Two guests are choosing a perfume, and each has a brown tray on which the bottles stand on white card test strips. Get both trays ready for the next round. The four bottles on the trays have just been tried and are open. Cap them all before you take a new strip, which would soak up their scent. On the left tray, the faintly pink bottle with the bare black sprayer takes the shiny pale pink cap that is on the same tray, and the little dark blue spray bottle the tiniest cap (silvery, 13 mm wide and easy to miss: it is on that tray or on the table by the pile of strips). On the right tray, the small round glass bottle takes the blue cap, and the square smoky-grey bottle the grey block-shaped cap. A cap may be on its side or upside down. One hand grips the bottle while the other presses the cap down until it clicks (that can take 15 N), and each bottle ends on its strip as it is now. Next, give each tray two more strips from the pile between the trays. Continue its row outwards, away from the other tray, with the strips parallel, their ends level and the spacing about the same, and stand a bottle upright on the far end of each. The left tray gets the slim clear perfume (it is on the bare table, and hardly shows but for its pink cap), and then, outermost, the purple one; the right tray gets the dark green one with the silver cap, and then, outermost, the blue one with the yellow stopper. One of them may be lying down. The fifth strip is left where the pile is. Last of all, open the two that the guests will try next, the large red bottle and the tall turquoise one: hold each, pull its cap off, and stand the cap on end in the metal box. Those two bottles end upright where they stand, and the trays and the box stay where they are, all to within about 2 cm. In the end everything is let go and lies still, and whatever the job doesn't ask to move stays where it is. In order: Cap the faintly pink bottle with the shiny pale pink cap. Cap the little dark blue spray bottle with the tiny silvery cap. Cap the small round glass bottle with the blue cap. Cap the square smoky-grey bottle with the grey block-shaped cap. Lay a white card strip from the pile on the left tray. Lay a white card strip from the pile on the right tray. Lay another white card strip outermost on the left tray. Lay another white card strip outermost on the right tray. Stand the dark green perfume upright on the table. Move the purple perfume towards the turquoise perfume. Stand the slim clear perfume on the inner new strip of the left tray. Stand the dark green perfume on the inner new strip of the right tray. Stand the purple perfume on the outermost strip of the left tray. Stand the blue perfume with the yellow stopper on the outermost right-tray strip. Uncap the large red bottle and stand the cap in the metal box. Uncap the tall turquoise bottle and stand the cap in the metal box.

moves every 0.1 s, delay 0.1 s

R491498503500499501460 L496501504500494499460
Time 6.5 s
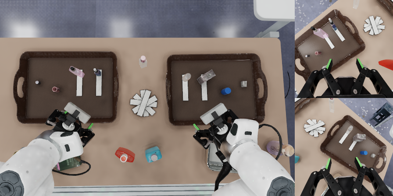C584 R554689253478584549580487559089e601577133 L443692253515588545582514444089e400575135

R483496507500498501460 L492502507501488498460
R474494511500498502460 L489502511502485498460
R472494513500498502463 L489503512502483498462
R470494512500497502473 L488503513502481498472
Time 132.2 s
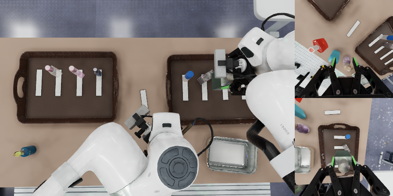C584 R567670285474596498498501600064e596585168 L514675233496600504571500570066e418583163

R518515511 L525507485
R516520510501501500490 L525511484499500499500
R514523509 L526513484e513507506
R513522508501501501490 L523512487499500499500e513507505
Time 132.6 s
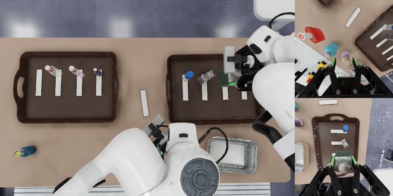C584 R575679288474597498499501600064e597587172 L524679226498600502571500570066e422585166

R507511505 L515506491
R506509504 L510504494
R505508504 L506503498
R507512505 L509505494499500499500
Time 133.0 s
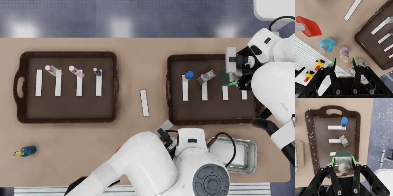C584 R578685290474596499500501600064e597589175 L529681223498600501571500570066e425587167

R506510505 L508504495
R503505504500501500490 L504502498
R502503503 L502500499
R502503503
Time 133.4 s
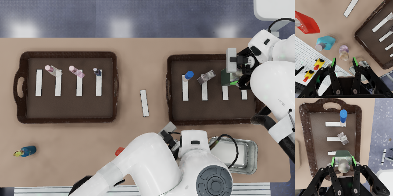C584 R580690291474597498501502600064e597590177 L531682222499600501571500570066e426588168

R503503504
R503503503
R502503503
R500501503
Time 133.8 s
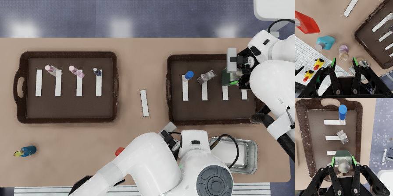C584 R582692291474597498501502600064e598591178 L531682222499600501571500570066e426588168

R500498502
R500496502
R499496502
R499497501
R499497501
R499497501
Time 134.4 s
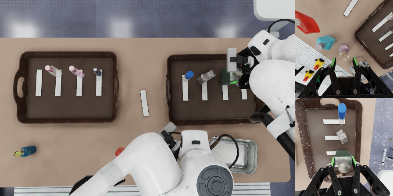C584 R582692292474597499501501600064e598591178 L531682222499600500571500570066e426588168

R499498500
hold
hold
hold
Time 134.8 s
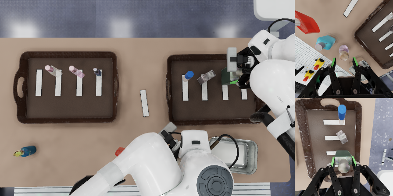C584 R582692292474596499501501600064e597591178 L531682222499600500571500570066e426588169

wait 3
R501505500 L500512499
R501509500 L501524498
R501510501 L501525499
R500507502 L501516501
R500504501 L499507501
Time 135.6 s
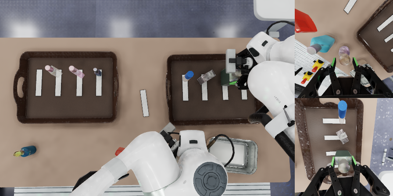C584 R582695292474597499501501600064e597591179 L531691222499600500571501570066e427590170

R500504501 L500509500
R500503501 L500507500501500500460
R499502501 L500502501501500500460
R500501501501500501514 L500498501501500500460
